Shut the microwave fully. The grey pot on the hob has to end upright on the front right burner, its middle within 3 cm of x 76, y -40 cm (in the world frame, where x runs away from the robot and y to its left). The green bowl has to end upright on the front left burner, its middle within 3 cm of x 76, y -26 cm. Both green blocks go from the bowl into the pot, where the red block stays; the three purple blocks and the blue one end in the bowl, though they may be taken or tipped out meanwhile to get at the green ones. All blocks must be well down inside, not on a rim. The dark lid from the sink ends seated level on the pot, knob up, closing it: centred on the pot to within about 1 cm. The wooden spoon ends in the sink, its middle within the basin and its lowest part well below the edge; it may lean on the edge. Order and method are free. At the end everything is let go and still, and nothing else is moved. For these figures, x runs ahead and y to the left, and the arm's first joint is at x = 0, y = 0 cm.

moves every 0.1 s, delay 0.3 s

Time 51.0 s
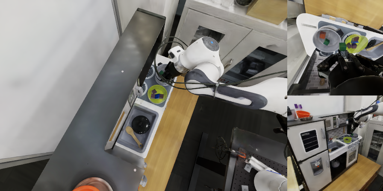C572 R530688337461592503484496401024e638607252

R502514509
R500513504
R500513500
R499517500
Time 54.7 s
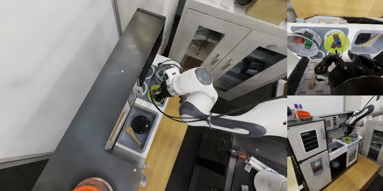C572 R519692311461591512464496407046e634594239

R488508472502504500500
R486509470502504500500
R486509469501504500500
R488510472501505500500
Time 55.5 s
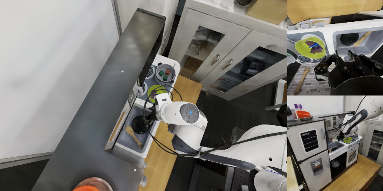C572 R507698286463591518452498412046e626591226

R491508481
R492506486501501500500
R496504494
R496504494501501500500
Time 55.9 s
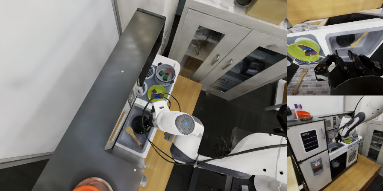C572 R504701279464591520449499414046e623592222

R495505490
R495504492501501500500
R497504495
R496504494501501500500
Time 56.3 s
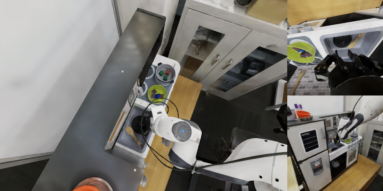C572 R502703275464591521448499415046e621593220

R496504493
R496503495
R498502498
hold
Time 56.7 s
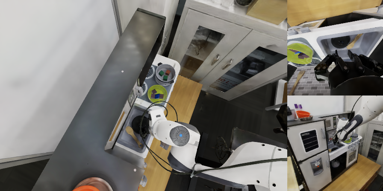C572 R501704272465591522446500416046e619593218

hold
R498501499
R499501499
hold
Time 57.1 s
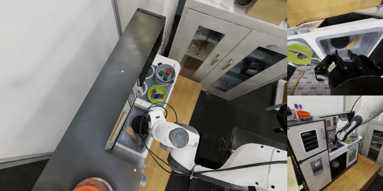C572 R501704272465591522446500416046e619593217

hold
R496510502
R493520505
R490528507
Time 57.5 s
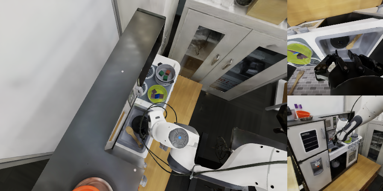C572 R501704272465591523446500416046e618594218

R490527508
R493522505
R496520503
R498519502
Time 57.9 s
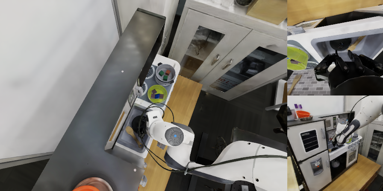C572 R498713273465591523446500416046e615600219

R498518502
R498510502
R499502501
R500497501500501500460
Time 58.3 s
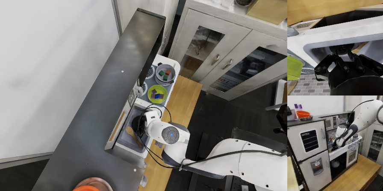C572 R497722274465591522446500416046e612606221

R501498500500501499460
R501499500500500499460
R500499500500500500465
R501487500500500500470
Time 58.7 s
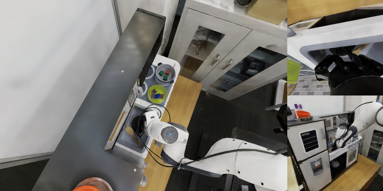C572 R496723275464591523446500416039e611608221

R501475500500500500470
R501462499500500499470
R501460498
R501463498
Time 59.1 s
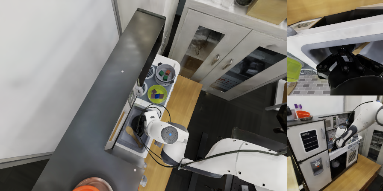C572 R496720275464591523446500416030e612606221

R501467499
R501483499
R501496499
R500504499
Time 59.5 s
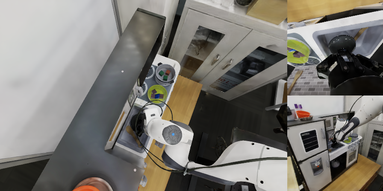C572 R496704275465591523446501416030e616598219

hold
hold
hold
hold
